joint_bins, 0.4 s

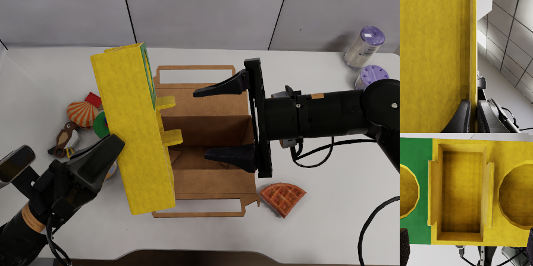R joints 22 76 -70 71 65 52, 221 -11 417, 4 96 -29, -71 -18 -68, 84. L joints -34 45 -17 19 -53 -75, 187 117 428, 58 -70 42, -65 -9 75, 5. Camera 10 5 863, 40 -1 -91, 0 -100 1

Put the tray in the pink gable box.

128 128 128 128 128 128 217 124 125 131 127 125 125 0
